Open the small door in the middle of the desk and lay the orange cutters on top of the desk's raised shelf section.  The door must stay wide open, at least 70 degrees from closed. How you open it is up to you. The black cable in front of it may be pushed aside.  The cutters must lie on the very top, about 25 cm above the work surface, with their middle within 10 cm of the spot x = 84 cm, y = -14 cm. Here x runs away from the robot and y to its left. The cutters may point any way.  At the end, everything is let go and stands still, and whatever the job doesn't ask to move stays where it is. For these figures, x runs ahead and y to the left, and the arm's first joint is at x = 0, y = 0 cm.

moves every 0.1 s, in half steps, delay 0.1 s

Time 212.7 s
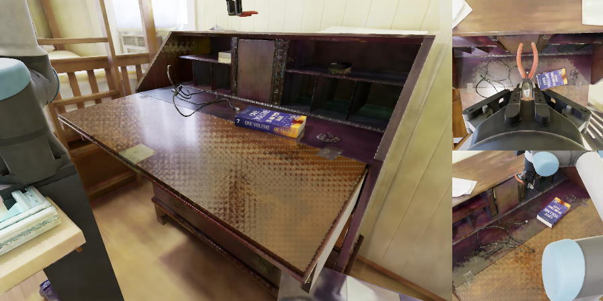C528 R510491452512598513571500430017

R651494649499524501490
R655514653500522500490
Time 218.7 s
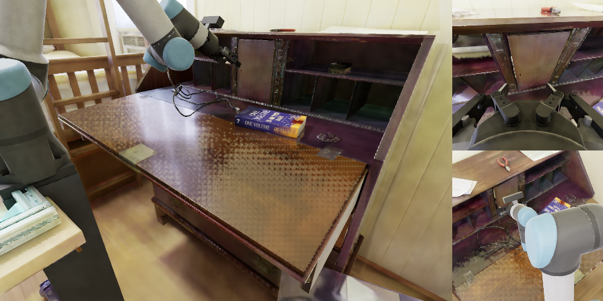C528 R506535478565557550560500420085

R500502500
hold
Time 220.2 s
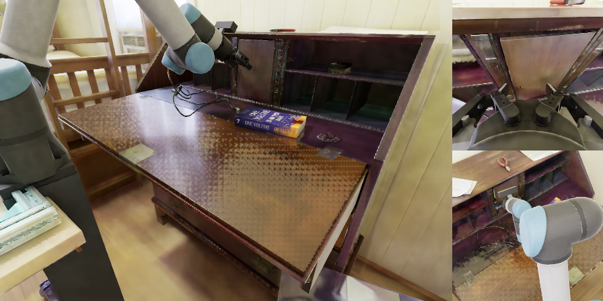C528 R518539488564557551563500422085

R528498489
R521498487
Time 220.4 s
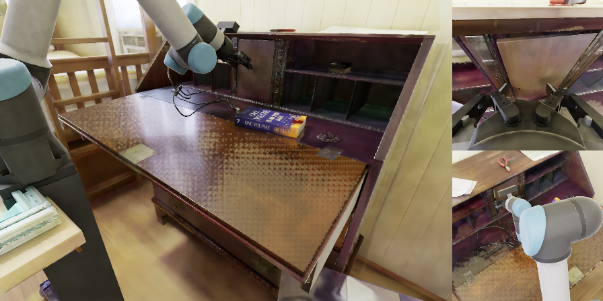C528 R519539488564557551563500422085

R516498490
R504498484
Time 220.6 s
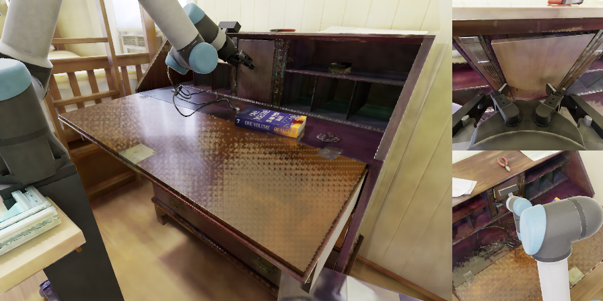C528 R520539487564557552563500422085

R496498479
R481498455
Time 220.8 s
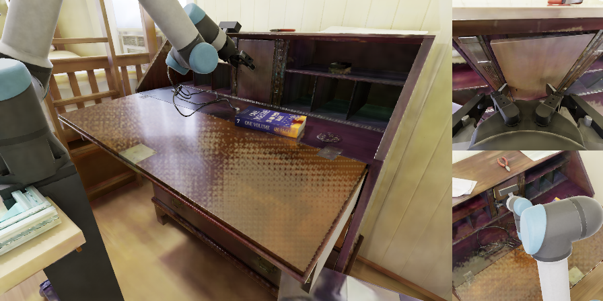C528 R520539487563557552563500423085

R468498433
R461498401
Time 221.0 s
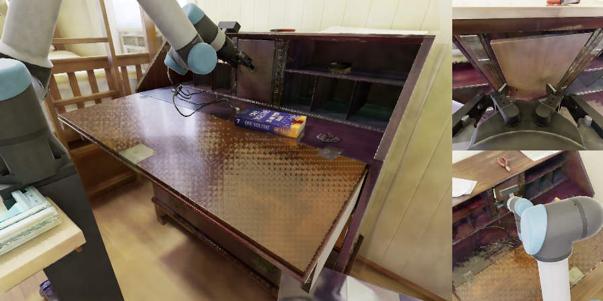C528 R519539486563557552563500423085

R459498375
R470498347
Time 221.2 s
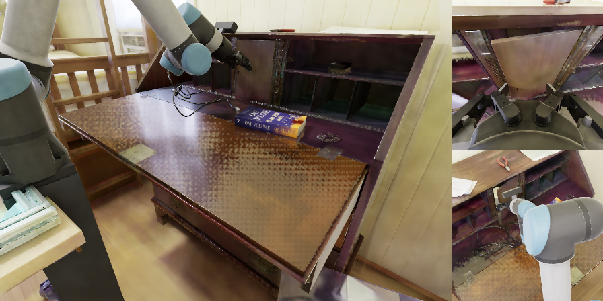C528 R516539481563557552564500423085

R483498329
R507498322
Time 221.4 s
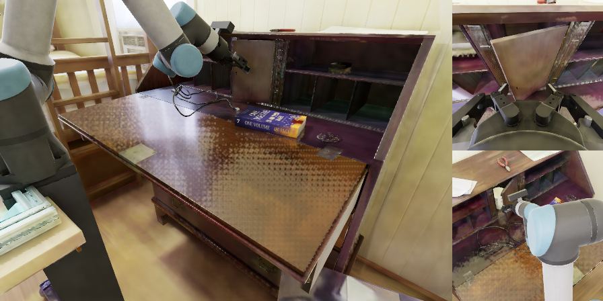C528 R512539471563558553564501423085

R529496321
R548494338
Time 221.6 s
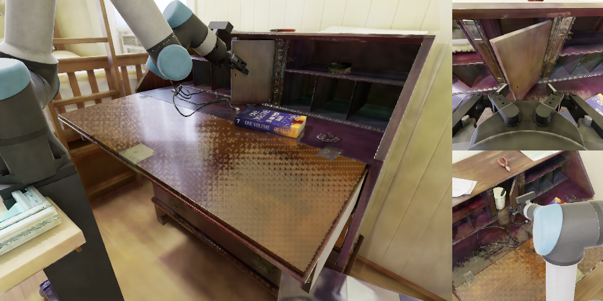C528 R512540463562558552564501423085

R559490358
R555488390
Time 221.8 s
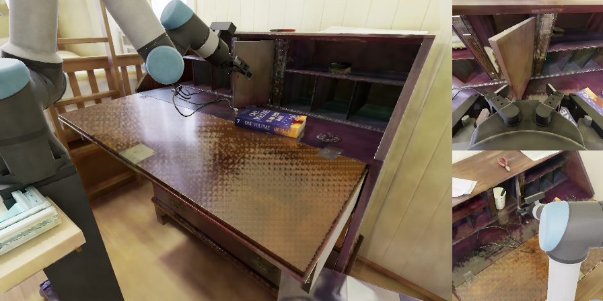C528 R515540453562558552564501423085

R549488418
R525486439
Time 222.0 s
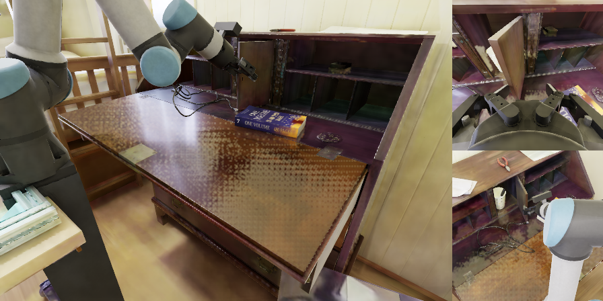C528 R519540445563558552563501422085

R502486451
R475472449
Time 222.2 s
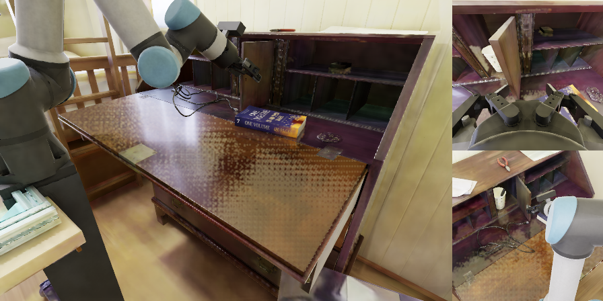C528 R520540442563558552563500422085

R451460442
R438430437
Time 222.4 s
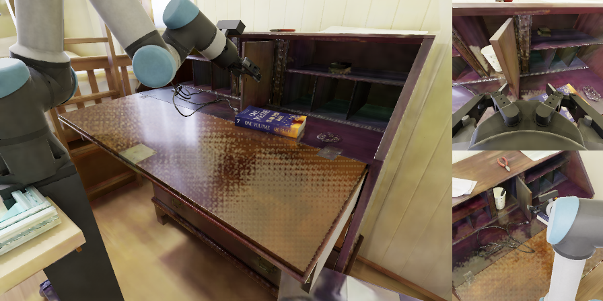C528 R518538439563558552563500422085

R433406437
R443406447
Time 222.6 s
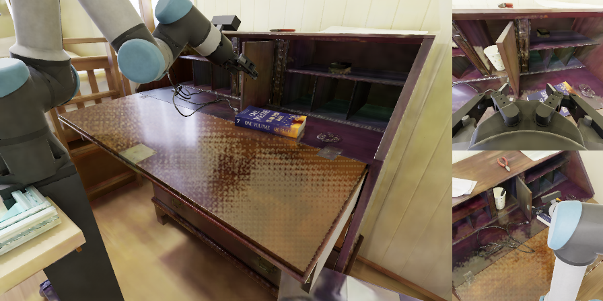C528 R515535436563558552563500422085

R452416457
R468440470
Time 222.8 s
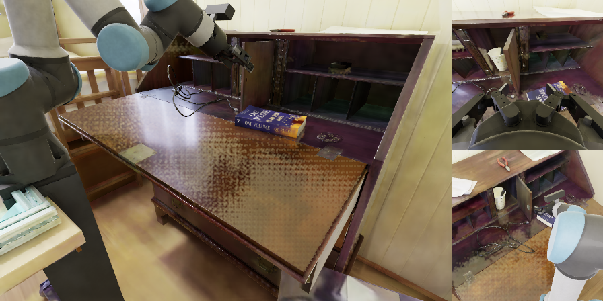C528 R511528432564557552563500422085

R480462480
R489478489
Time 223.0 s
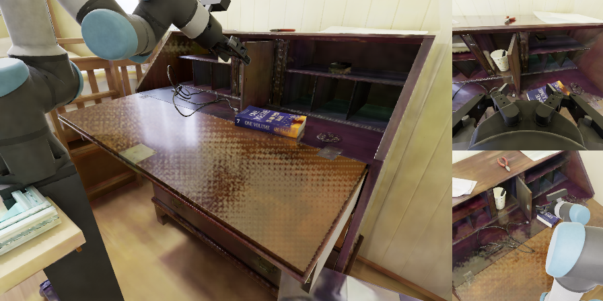C528 R509525430564557552563500422085

R496488493
R499494496
